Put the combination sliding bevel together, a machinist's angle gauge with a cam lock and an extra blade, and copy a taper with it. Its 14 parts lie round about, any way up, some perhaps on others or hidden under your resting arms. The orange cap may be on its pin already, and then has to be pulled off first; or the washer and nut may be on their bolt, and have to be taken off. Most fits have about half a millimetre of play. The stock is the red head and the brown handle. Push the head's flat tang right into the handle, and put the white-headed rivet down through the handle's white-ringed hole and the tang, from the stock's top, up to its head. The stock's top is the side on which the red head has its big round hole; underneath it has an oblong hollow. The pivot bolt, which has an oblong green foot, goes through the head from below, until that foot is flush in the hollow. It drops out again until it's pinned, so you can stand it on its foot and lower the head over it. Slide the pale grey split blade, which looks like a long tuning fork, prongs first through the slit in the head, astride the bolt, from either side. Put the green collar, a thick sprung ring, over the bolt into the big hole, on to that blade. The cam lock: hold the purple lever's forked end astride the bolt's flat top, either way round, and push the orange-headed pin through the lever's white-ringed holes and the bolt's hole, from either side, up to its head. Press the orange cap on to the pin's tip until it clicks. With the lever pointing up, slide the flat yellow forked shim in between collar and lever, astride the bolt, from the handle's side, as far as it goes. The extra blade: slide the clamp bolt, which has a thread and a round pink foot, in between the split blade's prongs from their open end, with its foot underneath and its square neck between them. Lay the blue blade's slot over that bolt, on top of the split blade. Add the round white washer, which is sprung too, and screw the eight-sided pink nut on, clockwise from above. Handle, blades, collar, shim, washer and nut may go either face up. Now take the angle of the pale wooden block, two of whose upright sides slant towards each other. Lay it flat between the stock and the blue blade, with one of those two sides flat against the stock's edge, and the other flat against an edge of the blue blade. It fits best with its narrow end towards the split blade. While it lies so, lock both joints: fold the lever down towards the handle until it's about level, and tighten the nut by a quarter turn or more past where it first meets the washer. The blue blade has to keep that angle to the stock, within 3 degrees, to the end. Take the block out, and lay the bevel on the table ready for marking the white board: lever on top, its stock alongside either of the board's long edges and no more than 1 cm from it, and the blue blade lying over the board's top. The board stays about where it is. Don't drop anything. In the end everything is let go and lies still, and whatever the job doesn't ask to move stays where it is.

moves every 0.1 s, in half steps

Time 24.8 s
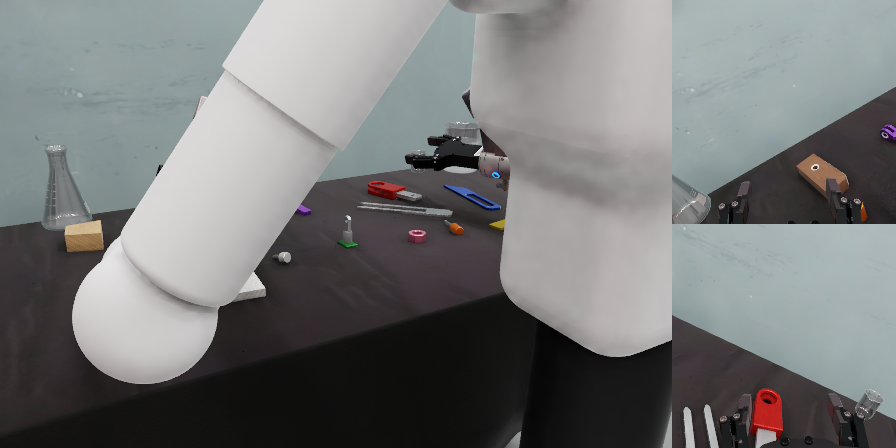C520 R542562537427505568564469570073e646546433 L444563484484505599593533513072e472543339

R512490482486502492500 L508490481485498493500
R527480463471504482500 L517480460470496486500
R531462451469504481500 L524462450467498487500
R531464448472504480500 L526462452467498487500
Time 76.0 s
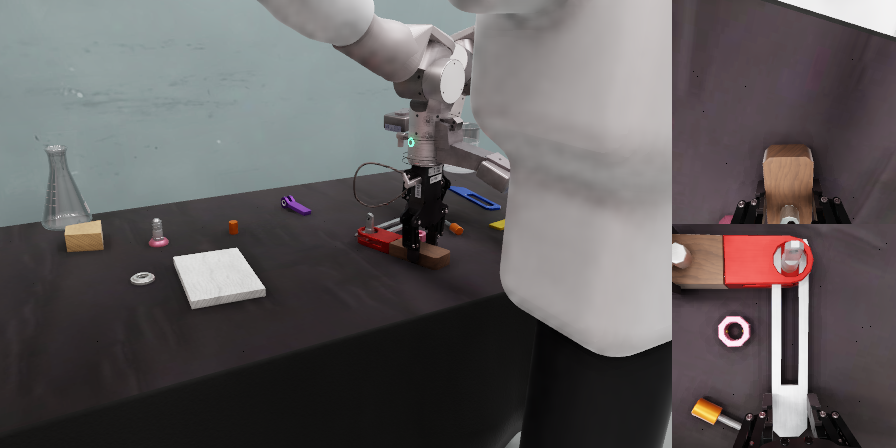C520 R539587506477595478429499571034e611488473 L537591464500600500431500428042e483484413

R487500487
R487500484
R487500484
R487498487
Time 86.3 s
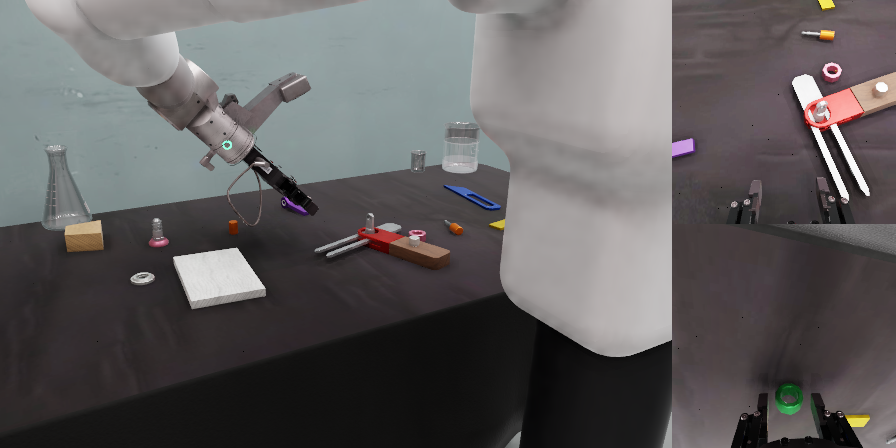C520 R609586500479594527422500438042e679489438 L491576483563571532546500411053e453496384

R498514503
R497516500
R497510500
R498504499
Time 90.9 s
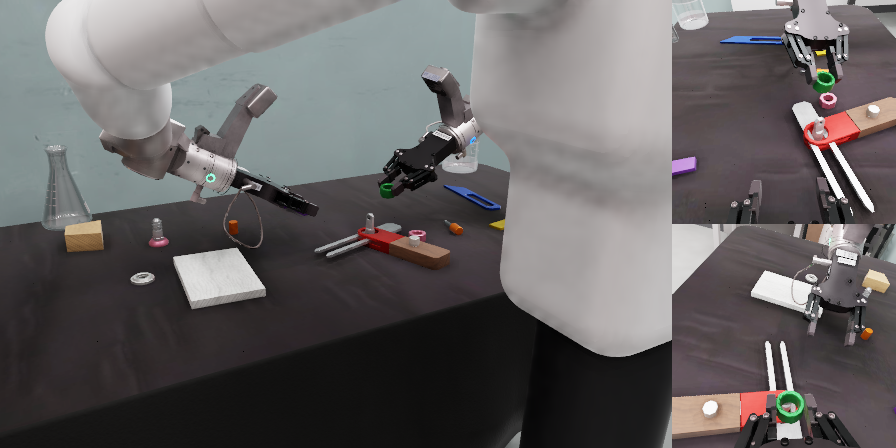C520 R521567484425543450440488579027e624499472 L492575483579547540546500411053e455508383

R454522487465524505490
R470544489478516503490
R488534496487508500490
R498516496
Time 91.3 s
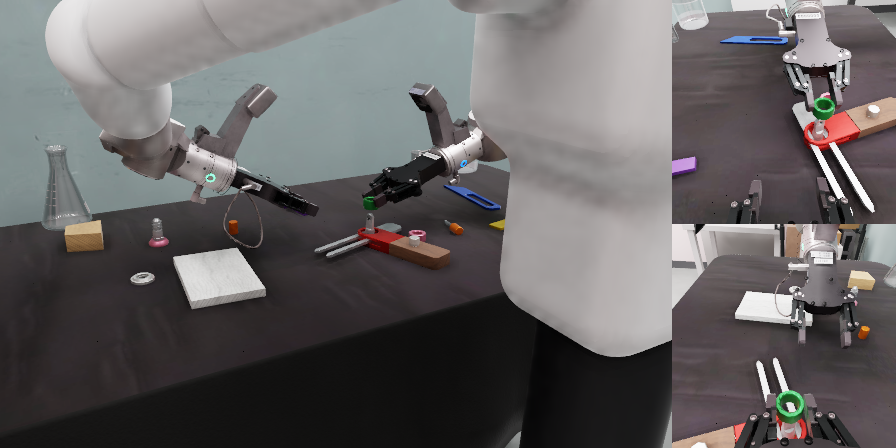C520 R515572482419534452448499586027e621505471 L492575483579547540546500411053e455508383

R499504502
hold
hold
R500504500
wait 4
R500506500
R499512502
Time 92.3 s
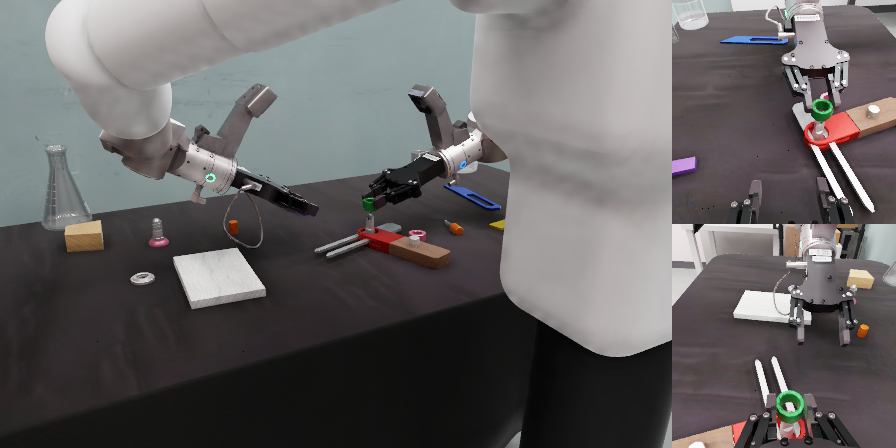C520 R515573482419534452449499586027e621506471 L492575483579547540546500411053e455508383

R500512500
R498512499
R498512499
R500512497
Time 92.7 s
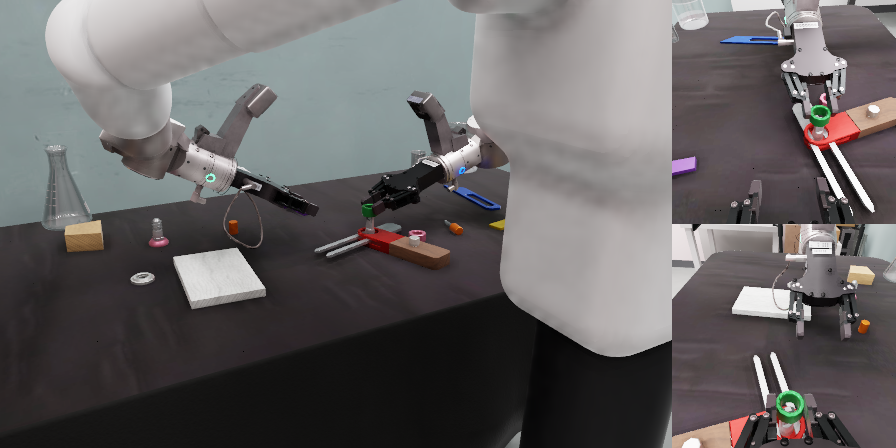C520 R515576482419534452449499586027e619508470 L492575483579547540546500411053e455508383

R501512498
R500514500
R500512500
R501512498
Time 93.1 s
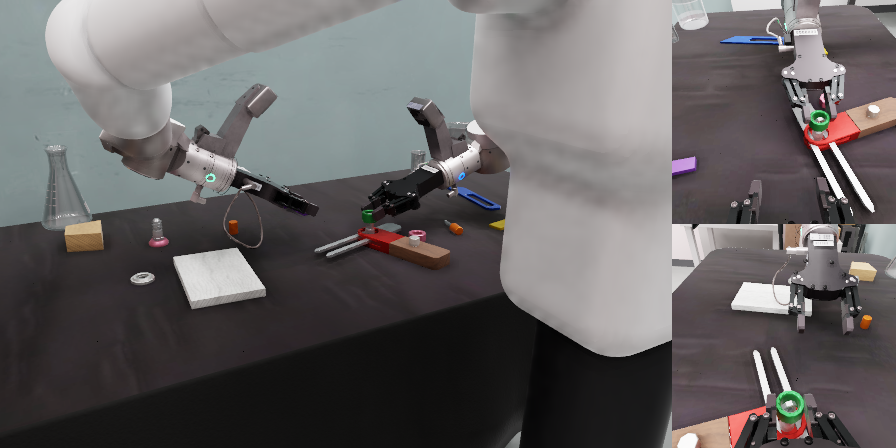C520 R515578482419534452449499586027e618510470 L492575483579547540546500411053e455508383

R501514498
R498514499
R498512499
R501512498
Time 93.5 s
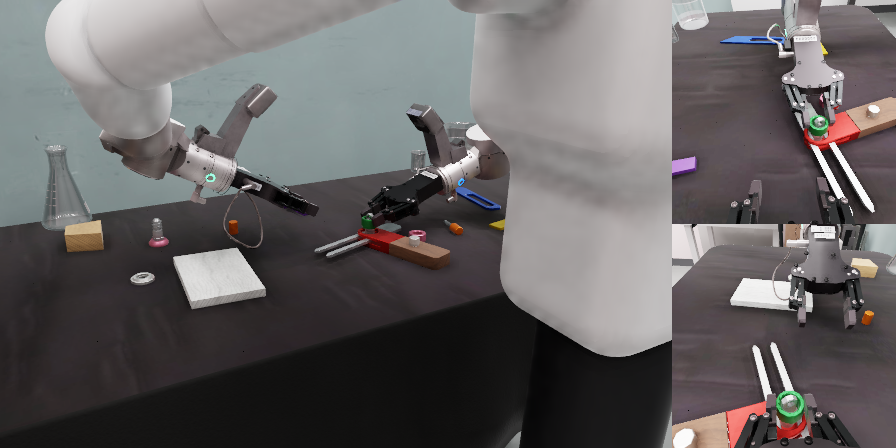C520 R515581482419534452449499586027e617512469 L492575483579547540546500411053e455508383

R501512498
R501514498
R498514499
R500512500
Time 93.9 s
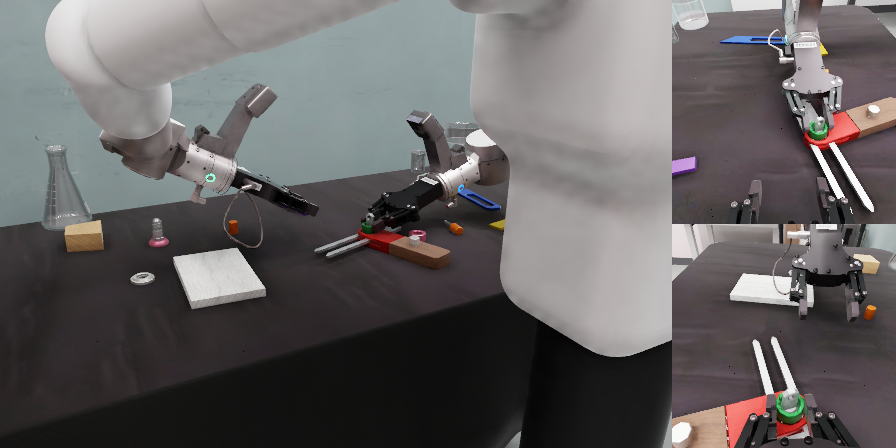C520 R515584482419534452449499586027e615514469 L492575483579547540546500411053e455508383

R500506500
hold
hold
hold
R501502498501500498514
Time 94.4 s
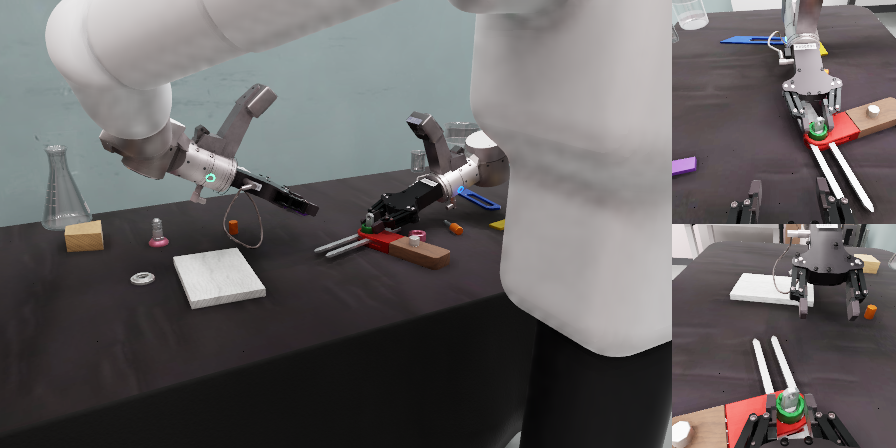C520 R515584482419534452449499586028e615514468 L492575483579547540546500411053e455508383

R501502498501500498506
hold
hold
hold
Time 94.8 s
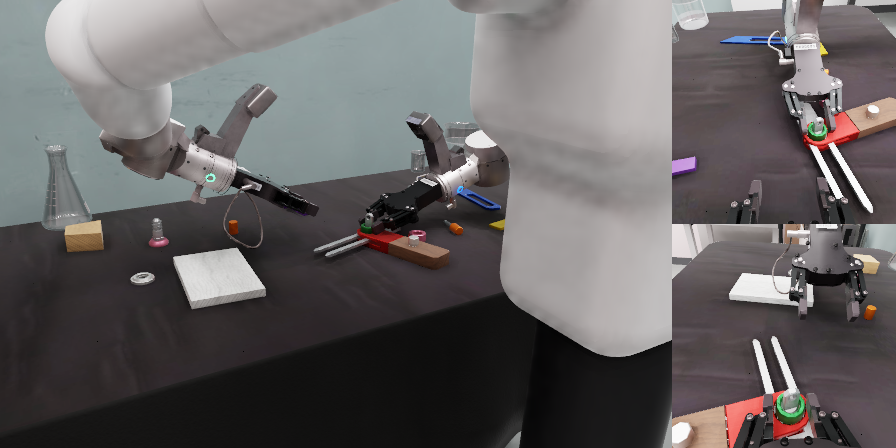C520 R515584482419534452449499586033e615514469 L492575483579547540546500411053e455508383

hold
hold
R511484506
R520468511
